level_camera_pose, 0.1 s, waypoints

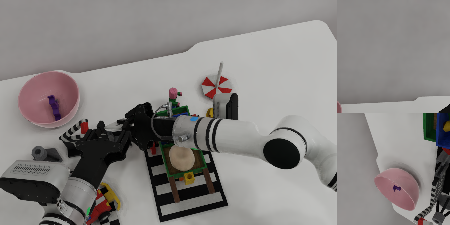R -91 629 302, -83 45 32, 4 62 -78, 5. L -106 594 274, 26 32 91, 94 -28 -17, 46. Camera 804, 0 89 46, 100 0 0
R477657326417545532504562422005 L473648319526532591594472483046

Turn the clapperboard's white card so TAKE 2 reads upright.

R477657325416545532504562422000 L473648319526531591594472483000
